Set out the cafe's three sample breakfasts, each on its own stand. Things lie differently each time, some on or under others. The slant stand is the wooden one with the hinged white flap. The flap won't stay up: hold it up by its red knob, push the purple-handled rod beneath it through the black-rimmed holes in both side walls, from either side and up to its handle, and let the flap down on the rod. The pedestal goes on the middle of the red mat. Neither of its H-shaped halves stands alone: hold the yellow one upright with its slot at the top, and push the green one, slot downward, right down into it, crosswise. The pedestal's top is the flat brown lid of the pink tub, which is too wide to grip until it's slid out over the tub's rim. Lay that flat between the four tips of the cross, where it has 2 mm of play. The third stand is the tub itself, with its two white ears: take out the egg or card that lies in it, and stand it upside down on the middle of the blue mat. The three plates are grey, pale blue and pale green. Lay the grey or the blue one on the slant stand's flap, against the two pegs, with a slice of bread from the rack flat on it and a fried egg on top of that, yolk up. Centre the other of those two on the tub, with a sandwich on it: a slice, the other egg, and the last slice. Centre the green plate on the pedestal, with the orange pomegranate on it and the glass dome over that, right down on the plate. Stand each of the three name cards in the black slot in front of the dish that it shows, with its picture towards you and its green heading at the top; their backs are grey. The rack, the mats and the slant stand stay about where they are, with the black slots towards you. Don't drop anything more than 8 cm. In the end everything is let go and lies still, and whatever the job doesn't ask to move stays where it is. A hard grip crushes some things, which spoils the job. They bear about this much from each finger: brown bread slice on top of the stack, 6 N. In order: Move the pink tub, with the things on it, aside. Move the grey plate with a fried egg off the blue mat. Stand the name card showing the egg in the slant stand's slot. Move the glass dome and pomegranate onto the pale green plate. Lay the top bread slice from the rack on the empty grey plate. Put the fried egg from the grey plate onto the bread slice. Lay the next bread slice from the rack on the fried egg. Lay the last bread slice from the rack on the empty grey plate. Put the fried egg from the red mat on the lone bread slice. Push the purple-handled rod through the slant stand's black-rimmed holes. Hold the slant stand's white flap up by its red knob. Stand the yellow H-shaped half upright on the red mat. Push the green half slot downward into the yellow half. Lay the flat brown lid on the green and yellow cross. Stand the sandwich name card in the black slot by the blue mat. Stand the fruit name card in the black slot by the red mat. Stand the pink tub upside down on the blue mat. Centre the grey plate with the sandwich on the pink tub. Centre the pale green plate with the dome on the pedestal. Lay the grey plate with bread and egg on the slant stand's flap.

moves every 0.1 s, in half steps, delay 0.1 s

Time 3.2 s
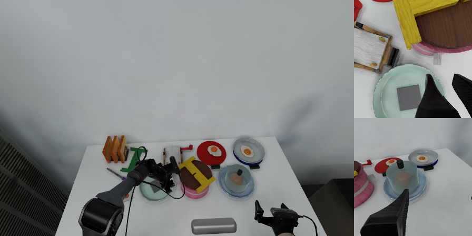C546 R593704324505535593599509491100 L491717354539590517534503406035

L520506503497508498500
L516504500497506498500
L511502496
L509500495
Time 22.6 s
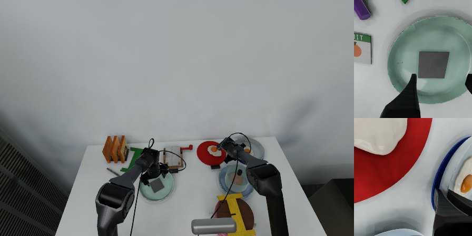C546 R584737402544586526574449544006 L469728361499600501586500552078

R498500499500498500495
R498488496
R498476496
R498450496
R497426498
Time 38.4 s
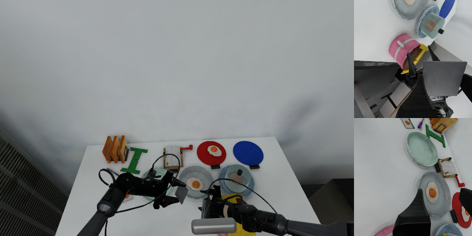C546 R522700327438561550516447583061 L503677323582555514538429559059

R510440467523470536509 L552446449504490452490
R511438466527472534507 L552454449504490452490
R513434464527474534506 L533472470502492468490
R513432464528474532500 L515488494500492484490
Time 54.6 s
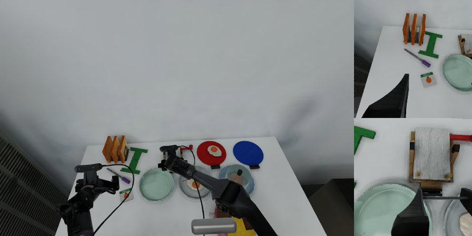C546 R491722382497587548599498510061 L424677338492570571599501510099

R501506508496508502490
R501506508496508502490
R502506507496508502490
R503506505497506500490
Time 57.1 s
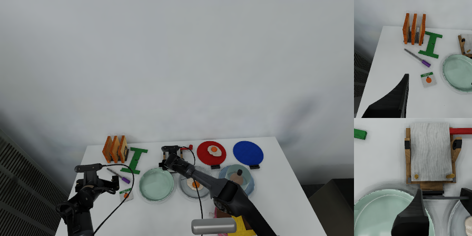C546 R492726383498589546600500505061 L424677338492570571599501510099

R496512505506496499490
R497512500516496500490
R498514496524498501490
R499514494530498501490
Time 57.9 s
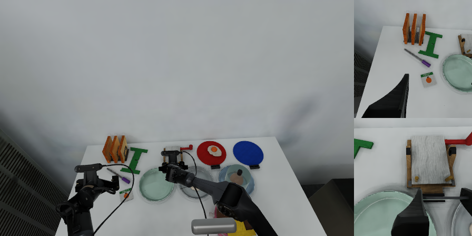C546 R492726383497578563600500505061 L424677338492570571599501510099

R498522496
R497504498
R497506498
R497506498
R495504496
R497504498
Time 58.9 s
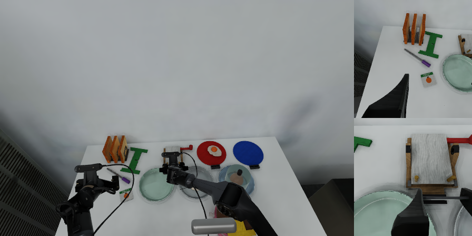C546 R492728383497577564600500506061 L424677338492570571599501510099

R498504499
hold
R498504499
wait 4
R500502500500500500514
R500502500500500500510
R500502500500500500508
R500488503
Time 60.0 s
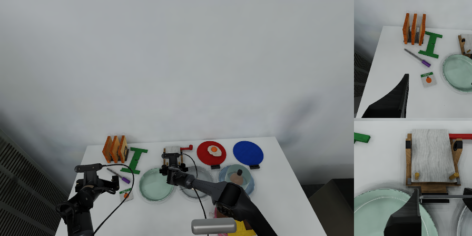C546 R492732382497578562600499506070 L424677338492570571599501510099

R498472506
R498470506
R498474506
R499478504
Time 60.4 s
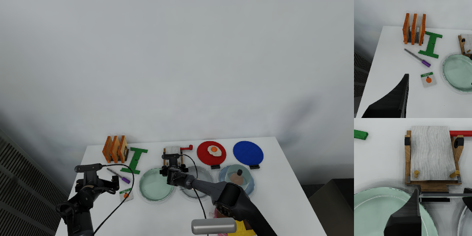C546 R492732382497578562600499506070 L424677338492570571599501510099

R500486503
R499494502
hold
hold
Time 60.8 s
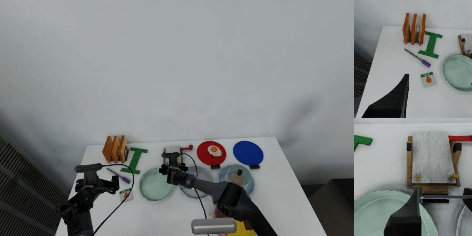C546 R492729383496577563600501506070 L424677338492570571599501510099

hold
hold
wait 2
R500492490 L530500503500508500489
R500482480 L559498508501514498489
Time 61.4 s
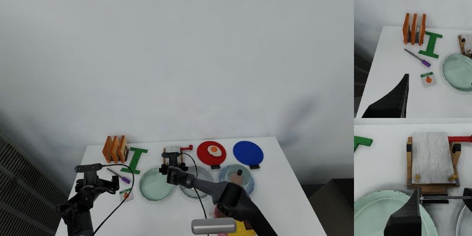C546 R492729383496577563600500506070 L424677338492570571600501510096

R501472473 L581496513501518498494
R501476476 L559496508501512498500
R510472475 L559496508503510500493
R519468472 L568496510504512498493
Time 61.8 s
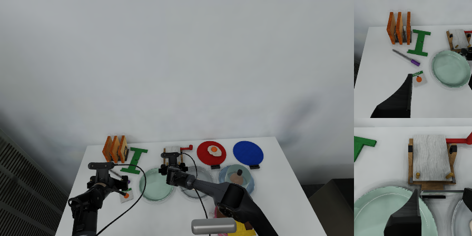C546 R492725380496577564600500506070 L435678340500572570600500500087

R525460468 L584496512504516498500
R517468475 L557498509504510498500
R534470479500502500508 L558500510503512500494
R554470479500502500508 L567502512503514500494
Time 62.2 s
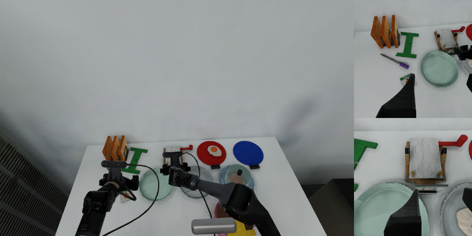C546 R495719377496577564600500506072 L447678341506571570600500491081

R570466479501504498500 L583506514501518498500
R551472489 L559502513502512497500
R552472492502502501507 L560500514504512498493
R560474488502502501507 L572500515504514498493
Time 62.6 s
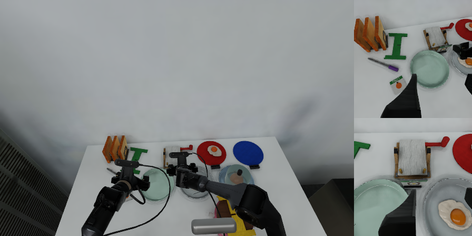C546 R504713373498577564600499504079 L458681343512572568598500482075

R574470484 L586500516504516498500
R553476491 L563496514504512498500
R553476491 L563496514505512497493
R558476487503500500500 L572496515505516497493
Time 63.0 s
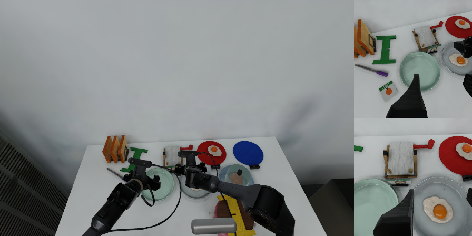C546 R513708370499576565600499503084 L469683345517572567597501474069

R572472483 L586498516504518495500
R554480489 L563496514504514495500
R554480489 L566496513502514497493
R559480486500500500500 L573498514504516498493
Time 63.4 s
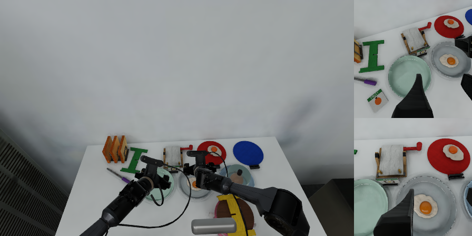C546 R523703368500575566600499501084 L480685347523572565594500466062

R572476483 L589500516505518497500
R554484486 L564498512505512497500
R555484485500500500508 L567498512504514495493
R560484481500502500508 L574498512502516497493
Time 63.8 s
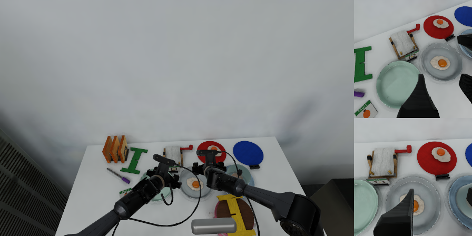C546 R533698366500574567600499501085 L491687348528572563591501458056

R573480478 L589500516504520498500
R552488485 L567498509502514497500
R554488483 L567498509504516495500
R559486480500500500500 L574498512504518495500
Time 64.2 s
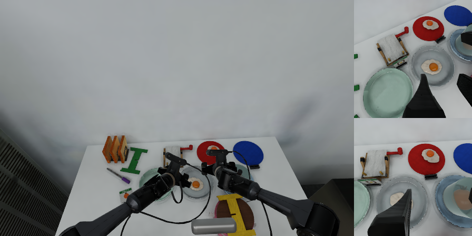C546 R543694364501574568600499499091 L502689350534572560587500451051

R572482475 L591500513504520495500
R552488482 L569498509502514497500
R552488482499500502507 L569498506502514497500
R558486482499500502507 L575500508502516497500
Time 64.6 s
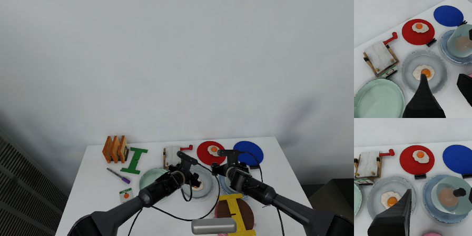C546 R553690361502573568600499498092 L513691352538572558582501443051

R571484477 L590502512504520495500
R551490484498500499500 L568500507502516494500
R549490483 L569498506501516496500
R558488482500500500500 L577498509501518496500
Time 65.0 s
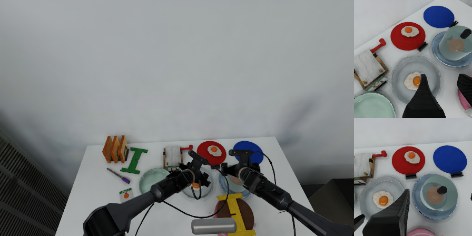C546 R563686358503572569600499497097 L525694354543572554577501437051

R574484477 L591502510502520497500
R552492482 L568502505502514497500
R549492483499500502500 L566502503502514497500
R555490482 L573500507501516496500
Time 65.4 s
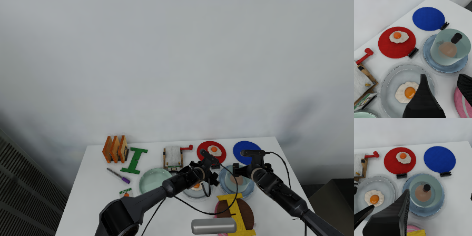C546 R574683355505572569600498495097 L536696356548572550571501430051

R567484479502500501500 L588502511501520496500
R545490484 L565500505501516496500
R545490484 L564504502500514497500
R555488485502498501500 L570506504501516498500
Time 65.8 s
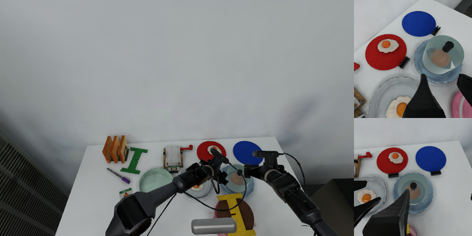C546 R584680352506572569600498494097 L548699358553571546565500424051

R562486482 L579506506501518498500
R543490488503498500500 L561504500500514500500
R536492490 L551504499498512499500
R535494491 L546502500498510499500
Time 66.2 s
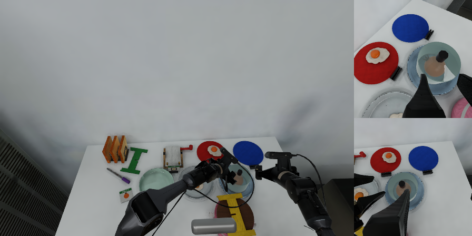C546 R594678349506572569600497494097 L558702360556571542559501419051

R535496491 L544500502500510497500
R525496494 L540500498500510497500
R519496495503500502500 L532498495500508497500
R515494497 L526494495500506500500
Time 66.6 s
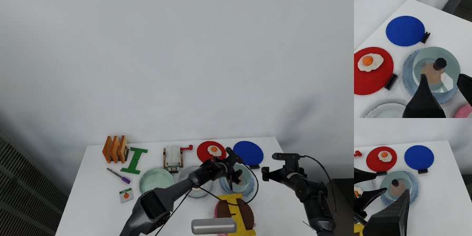C546 R599678348506573569600497494097 L564704362558571539555500417051

R514494498 L524492496500506500500
R514496498 L522492494
R514496498 L521492496500506497500
R514494498 L522492494
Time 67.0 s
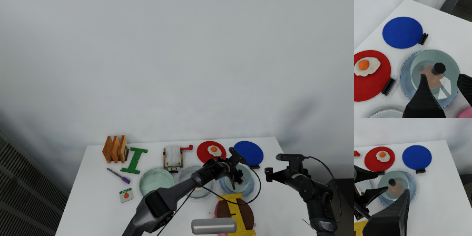C546 R602678347506572569600498493097 L568706362559572538553501415051

R509494502 L518490494
R502494504 L511488493
R499494504 L506486492
R499494504 L506486492
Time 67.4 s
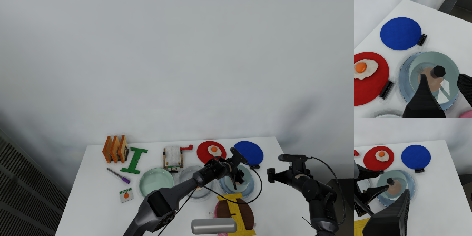C546 R604677346506572569600498494097 L569706363559572537552500415051

R499494504 L506486492
R499494504 L506486492
R499496504 L505488494
R500496503 L504490495
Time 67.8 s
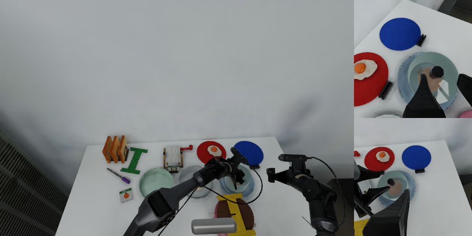C546 R603677346505572569600499494097 L570706362560572536552500415051

R502498504 L501492498
R503498502 L501494498
L500494500
L500494500
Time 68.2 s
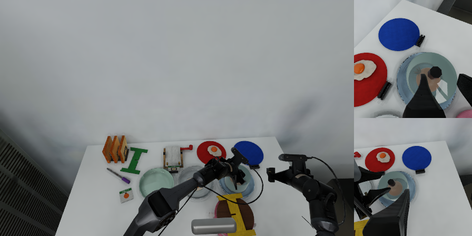C546 R603677346505572569600499494097 L570706362560571536552499414051

L500494500
L500496500
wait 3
L508516506
L516536512
L522548514503500500500
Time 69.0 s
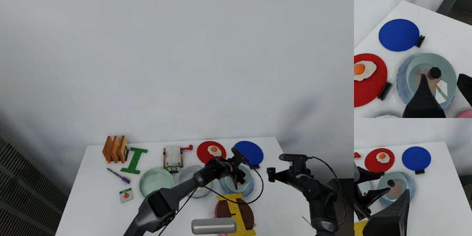C546 R604677347505571570600499494097 L571705362560571536552500414051

L522558514
L520554513
L517544514
L513528510
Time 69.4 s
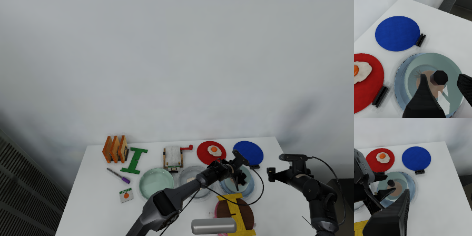C546 R604677347505571570600499494097 L573712363560571536552500414051

L507518508
L503512505
L503512505
L503512505
L503512505
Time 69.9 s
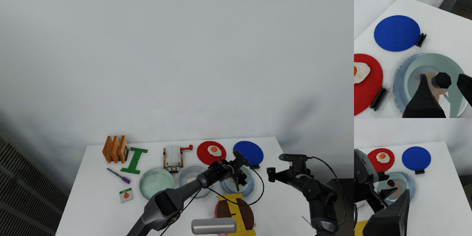C546 R604677347505571570600499494097 L574713364561571536552500414051

L502512504500500500460
L500508503500500500460
L499504502500500500464
L500502500500500500480
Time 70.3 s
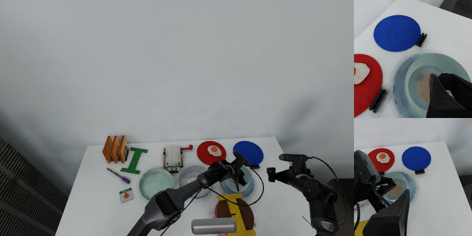C546 R604677347505571570600499494097 L575715364561571536551500414022

L499502502500500500479
L499502502500500500479
L499492502
L499482502
L497460500
L497440500
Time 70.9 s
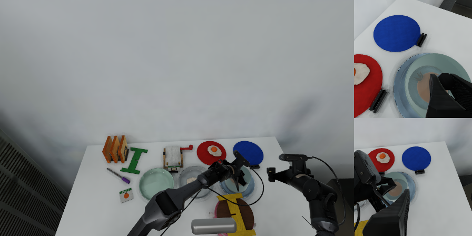C546 R604677347505571570600499494097 L575715364560571536551500414022

L497420500
L499400502
L500388503505498494490
L500386503505498494490
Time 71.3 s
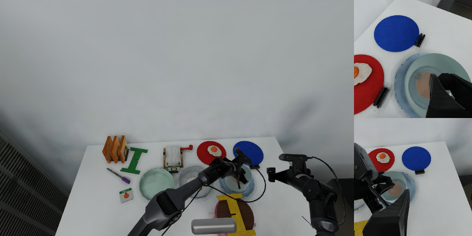C546 R604677347505571570600499494097 L574708364559574534551500414022

L499412502505498494490
L498442499504498495490
L498462499
L500466500
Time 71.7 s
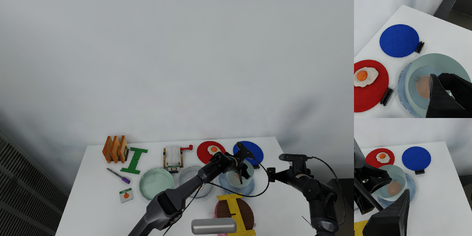C546 R604677347505571570600499494097 L574700364559573535551500414022

L500464500505500494490
L502460501503500492490
L502462501505500494490
L502464501505500494490
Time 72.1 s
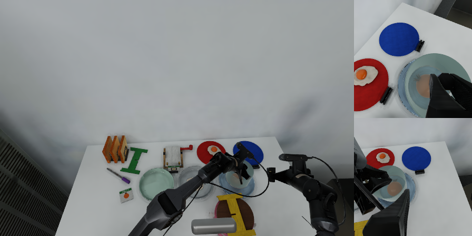C546 R604677347505571570600499494097 L574700364559573535551500414022

L500476500
L500486500
L500494500
hold
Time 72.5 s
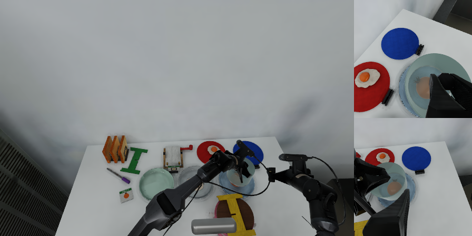C546 R604677347505571570600499494097 L574696364560571536551500414022

hold
hold
R488508506498490499500 L472496501500492500490
R476518512495480496500 L442492500500486500490
R468524515492474497500 L420484501500482500490
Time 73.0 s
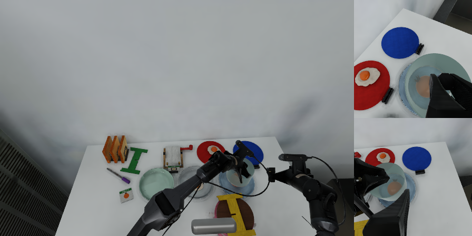C546 R603677347504571570600498496097 L572696363559572536552500415022

R473520512494480498500 L441482507501486498490
R473528512493478499500 L437484509501484498490
R470538512491474498500 L425490508501482498490
R463544514491470498500 L412496505500478500490
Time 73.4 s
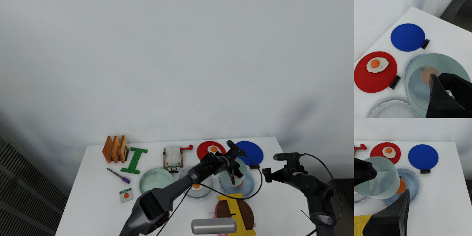C546 R600680350497574568600497507097 L562692362557571541559500419022

R461552515490468497500 L408496504500478500490
R461554515490468497500 L408494507500478500490
R460554512490470497500 L409496505500478500490
R460556512490470497500 L408498504500478500490
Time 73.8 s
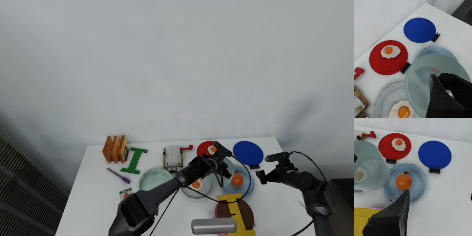C546 R594687352488577563597496524097 L547691361551571547568500426022

R460558512490470497500 L408500504500478500490
R462558513490468497500 L408500504500478500490
R460560512490468497500 L408502504500478500490
R460560512491468498500 L406502503500478500490
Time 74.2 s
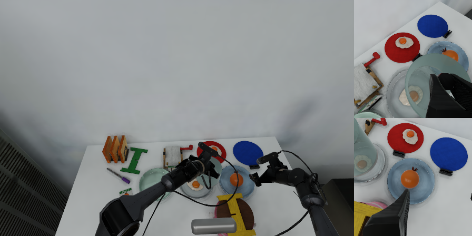C546 R589695355480580556592495540097 L533689361546571553576500435022

R459562511491470498500 L408504501499478502490
R459564511490470497500 L406504503499478502490
R459566511490468497500 L406506503499478502490
R459566511490468497500 L408506501499478502490
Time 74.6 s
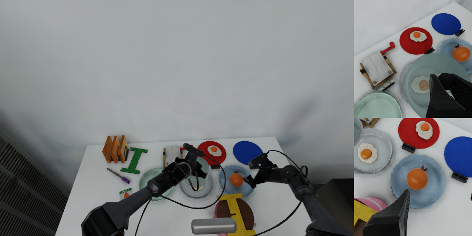C546 R584705358472583549584496554097 L518688360540571558583500444022

R457568512490468497500 L408508501499478502490
R456568514491470498500 L408508501499478502490
R456568517491470498500 L408508501499478502490
R469544511496480499500 L408508501498478503490
